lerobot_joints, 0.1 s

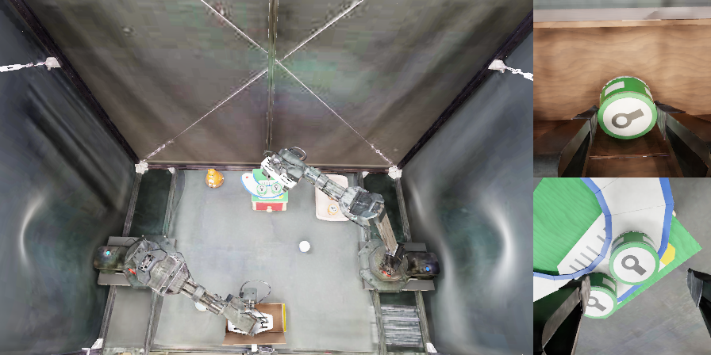R joints -33 33 -36 0 93 98, 281 -34 171, 0 0 -100, -67 -74 0, 73. L joints -27 31 -1 1 61 -123, -222 56 32, 0 -1 -100, 6 -100 1, 43. Camera -212 17 1258, 43 -1 -90, 1 -100 1
{"right_j1.pos": -33.3, "right_j2.pos": 32.9, "right_j3.pos": -36.0, "right_j4.pos": 0.1, "right_j5.pos": 92.9, "right_j6.pos": 98.3, "right_grip.pos": 99, "left_j1.pos": -27.2, "left_j2.pos": 30.7, "left_j3.pos": -1.1, "left_j4.pos": 1.0, "left_j5.pos": 61.0, "left_j6.pos": -122.6, "left_grip.pos": 58}

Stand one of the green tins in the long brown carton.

{"right_j1.pos": -33.3, "right_j2.pos": 32.9, "right_j3.pos": -36.0, "right_j4.pos": 0.1, "right_j5.pos": 92.9, "right_j6.pos": 98.3, "right_grip.pos": 100, "left_j1.pos": -27.3, "left_j2.pos": 31.4, "left_j3.pos": -0.9, "left_j4.pos": 1.1, "left_j5.pos": 60.8, "left_j6.pos": -122.6, "left_grip.pos": 44}
